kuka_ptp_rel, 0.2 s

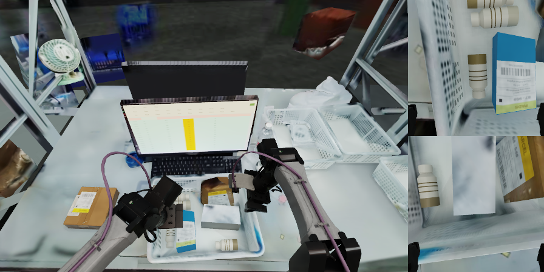R joints 4 89 85 -82 -19 -81, 273 -156 214, 2 33 -94, 100 -8 0, 86. L joints -36 66 66 -72 -13 -35, 208 127 214, 36 1 -93, 3 -100 0, 89. Camera -55 -6 880, 68 0 -73, -1 -100 0

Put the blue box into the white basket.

END
